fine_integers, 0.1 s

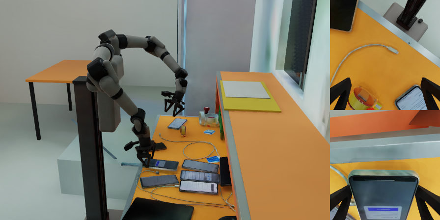R 259 -319 27, 17 -3 -99, 10 99 -1, 81. L 329 81 140, -41 -30 -86, -59 81 0, 89. Camera 482 -1755 828, -9 93 -34, 100 10 0
25850,-31899,2724,1470,29688,-290,8103,32926,8104,13984,8204,-24943,2216,8920

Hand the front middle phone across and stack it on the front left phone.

25951,-32137,5640,1646,29586,-329,4016,32929,8116,13980,8226,-24937,2214,8999
